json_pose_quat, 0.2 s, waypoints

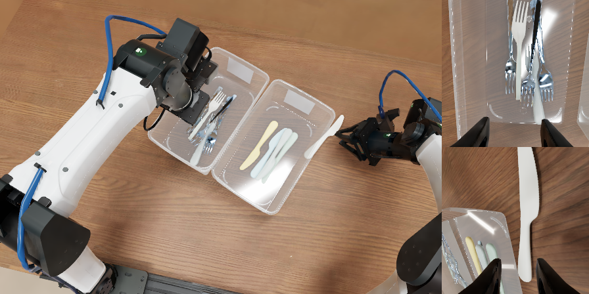R 448 -255 58, 26 56 -78, -44 -65 -62, 28. L 404 126 168, 23 -7 -97, -35 -94 -1, 40. Camera 148 2 748, 29 6 -95, 20 -98 0
{"right": {"position": [0.448, -0.255, 0.058], "rotation": [0.326, -0.907, 0.261, -0.051], "gripper": 0.028}, "left": {"position": [0.404, 0.126, 0.168], "rotation": [0.016, 0.976, -0.179, 0.122], "gripper": 0.040}}

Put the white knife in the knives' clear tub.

{"right": {"position": [0.449, -0.257, 0.064], "rotation": [0.347, -0.900, 0.258, -0.059]}, "left": {"position": [0.404, 0.127, 0.165], "rotation": [0.022, 0.976, -0.184, 0.118], "gripper": 0.042}}
